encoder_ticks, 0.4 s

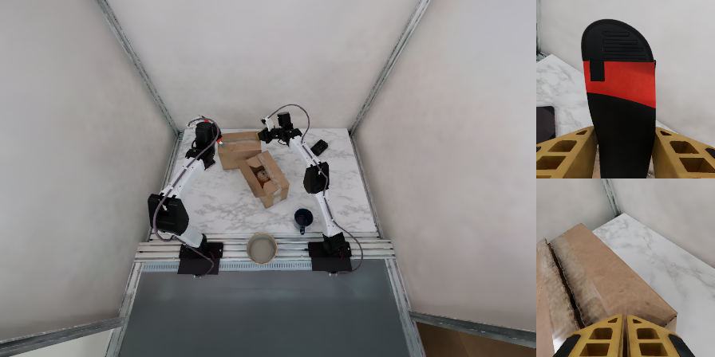R joints 22 149 144 -30 -42 -7, 574 40 177, 32 85 -42, 84 -46 -29, 1. L joints -10 92 78 -7 -20 -35, 498 263 298, 92 17 -35, 32 -83 45, 37. Camera -157 1 984, 49 -1 -87, -1 -100 1
2301,3746,3682,1712,1566,1967,1,1930,3097,2935,1964,1816,1646,37

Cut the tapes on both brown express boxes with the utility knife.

2302,3770,3806,1613,1574,1966,0,1932,3111,2999,1909,1812,1654,0
